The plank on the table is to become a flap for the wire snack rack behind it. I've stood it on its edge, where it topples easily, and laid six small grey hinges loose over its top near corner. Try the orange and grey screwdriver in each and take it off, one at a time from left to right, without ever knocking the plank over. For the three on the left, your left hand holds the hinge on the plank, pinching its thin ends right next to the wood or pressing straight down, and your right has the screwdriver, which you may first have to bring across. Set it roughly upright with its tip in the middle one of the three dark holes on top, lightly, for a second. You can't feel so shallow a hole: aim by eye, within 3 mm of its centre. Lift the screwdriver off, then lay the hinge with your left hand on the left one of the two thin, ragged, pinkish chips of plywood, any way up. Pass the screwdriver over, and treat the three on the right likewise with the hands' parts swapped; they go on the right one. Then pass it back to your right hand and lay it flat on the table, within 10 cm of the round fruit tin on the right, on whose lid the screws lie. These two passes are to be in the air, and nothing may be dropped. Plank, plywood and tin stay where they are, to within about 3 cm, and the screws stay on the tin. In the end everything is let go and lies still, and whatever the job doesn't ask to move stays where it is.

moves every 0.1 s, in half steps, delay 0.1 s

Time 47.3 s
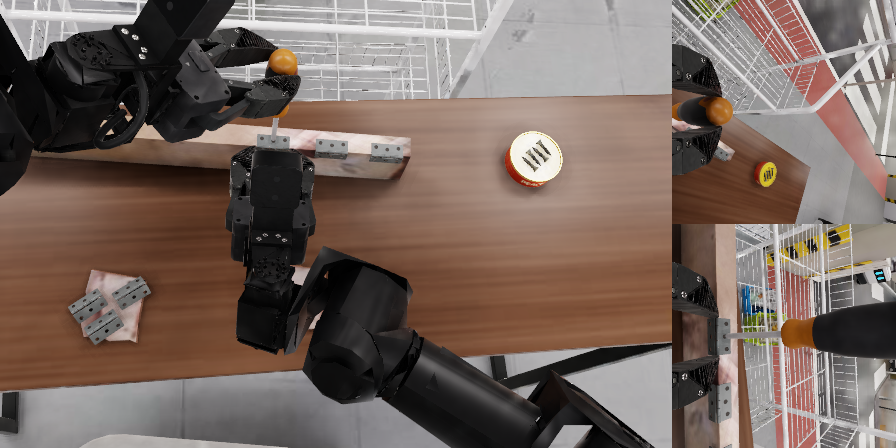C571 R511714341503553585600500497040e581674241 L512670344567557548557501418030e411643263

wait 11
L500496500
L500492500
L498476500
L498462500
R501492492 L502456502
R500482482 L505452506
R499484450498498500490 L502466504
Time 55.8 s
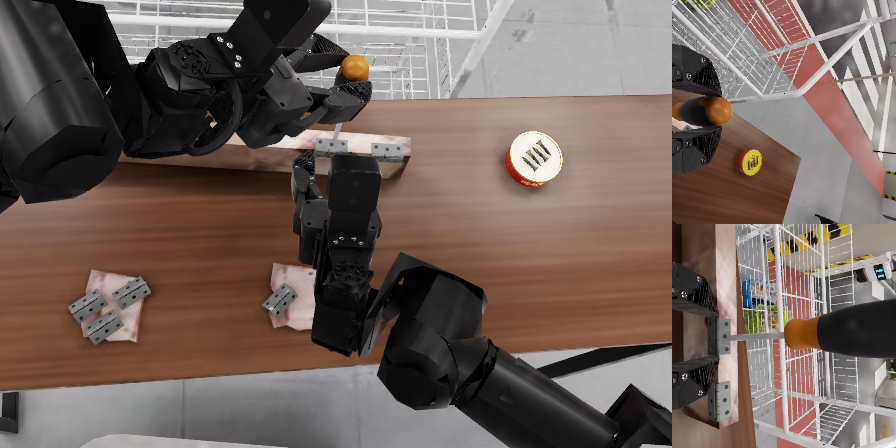C571 R529714340502553585600500498040e596669237 L530668343568556547557501418030e423644269

L496510502
L496508502
L496506502
L496504502
L496504502
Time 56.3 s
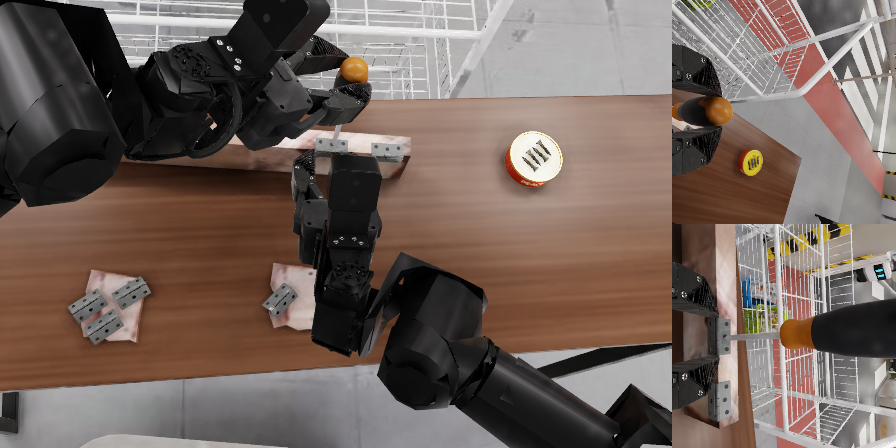C571 R529714340502553585600500498040e596669237 L530669343568556547557501418030e423644268

L496506502
L496506502
L496504500
L496504500
L496504500
L498504500
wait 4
L498498500
L498492500
L498478500
L500462502
R499490490 L504454502
R498482480 L508452503
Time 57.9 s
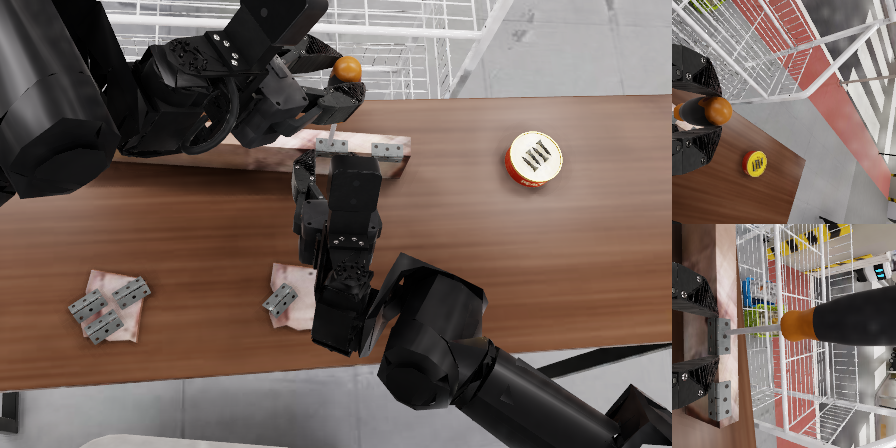C571 R529714340502553585600500497040e597669236 L528668343566558547557501418030e423643269

R495486448498498500490 L508468501
R495492422496494498490 L508476501
R490510413489474495490 L508482499
R491522419483458493490 L510482501
R500528430479452490490 L510482499
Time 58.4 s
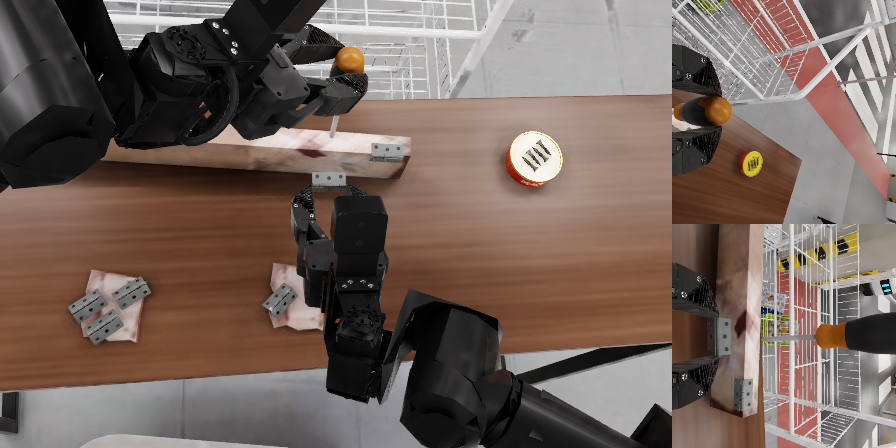C571 R528711326494556582600498509040e605665232 L528665343566558547557501418030e423642270

R498528438479448490490 L508482499
R501524444481448490490 L506488499
R503526442479448490490 L506492499
R501528442479448490490 L504494500
R503528444479448490490
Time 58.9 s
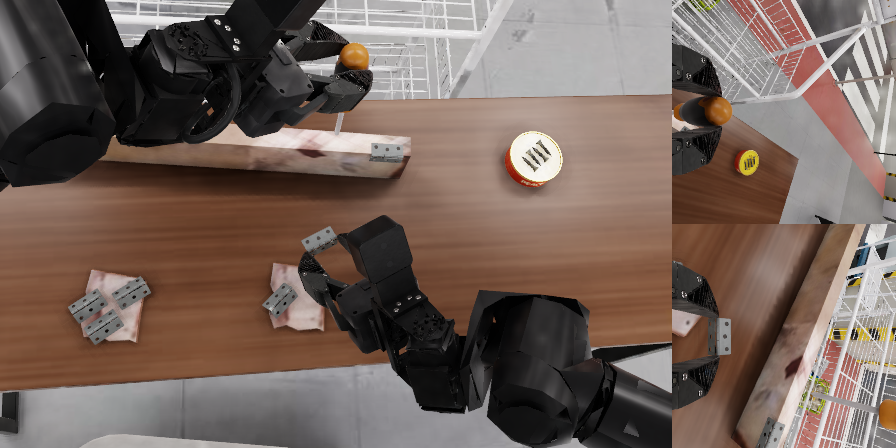C571 R526719311464572560584497554040e620649234 L529663343567557547557501418030e423642270

R504534457485462491490
R508538475491476493490
R504542482494488497490
R503540492
R497526492
